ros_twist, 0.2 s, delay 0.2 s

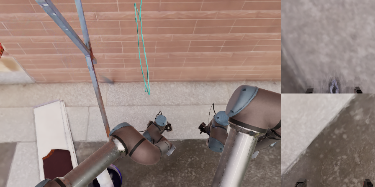R 479 -333 362, -1 0 -100, -74 -68 1, 75. L 599 -58 28, 0 0 -100, 89 -46 0, 56. Camera 82 73 1631, 49 0 -87, 1 -100 0

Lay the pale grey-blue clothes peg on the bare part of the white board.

right_twist: {linear: {x: 0.000, y: 0.000, z: 0.000}, angular: {x: 0.00, y: 0.00, z: 0.00}}
right_gripper: {position: 0.075}
left_twist: {linear: {x: -0.003, y: -0.004, z: 0.000}, angular: {x: 0.00, y: 0.00, z: 0.00}}
left_gripper: {position: 0.001}
